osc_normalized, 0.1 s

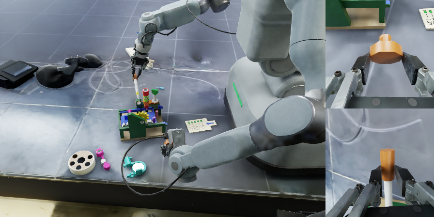R 493 -278 109, 28 4 -96, -95 -15 -28, 22. L 327 152 58, 12 -77 -63, -99 -16 0, 48. Camera 368 863 873, -1 -76 -65, -100 2 0

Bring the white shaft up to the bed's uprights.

[0.000, 0.000, 0.000, 0.000, 0.000, 0.000, 1.00, 0.000, 0.004, -0.018, -0.004, 0.002, 0.007, 0.94]
